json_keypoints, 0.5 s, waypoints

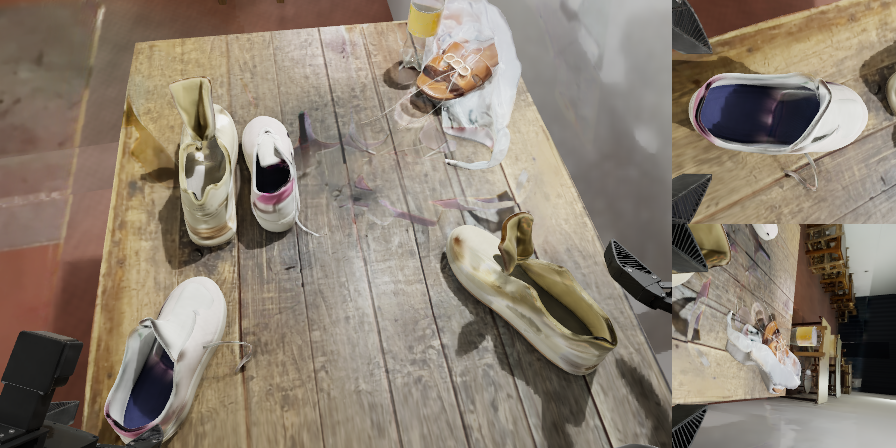R 368 -350 201, 93 22 -31, 23 -97 -1, 108. L 240 330 117, 32 -13 -94, -39 -92 0, 102. Camera 159 77 714, 46 -7 -89, -15 -99 0
{"right": {"points": [257.1, -376.0, 238.0, 353.7, -287.5, 201.4, 382.8, -412.1, 200.5]}, "left": {"points": [201.8, 345.9, 229.5, 216.6, 273.6, 116.8, 264.1, 386.3, 117.1]}}

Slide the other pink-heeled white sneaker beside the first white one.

{"left": {"points": [206.2, 347.8, 155.9, 219.6, 275.4, 43.2, 268.8, 387.1, 43.4]}}
